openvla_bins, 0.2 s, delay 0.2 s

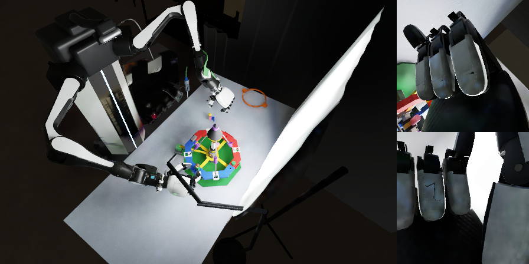R -21 167 942, 63 -66 41, -78 -54 31, 33, tips 39 97 68, 40 40 73, 23 74 8, 39 72 -5, 53 72 -17. L 107 -140 1219, -32 70 64, 92 40 1, 51, tips 28 -111 74, 30 -34 77, 20 -74 9, 32 -73 -5, 47 -73 -20. Camera 1024, 0 -54 -84

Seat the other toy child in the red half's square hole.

128 128 128 128 128 128 103 128 128 128 128 128 128 128 128 128 128 128 128 128 128 128 121 129 130 135 129 112 167 128 127 128 128 129 128 128 128 128 128 128 128 128 128 128
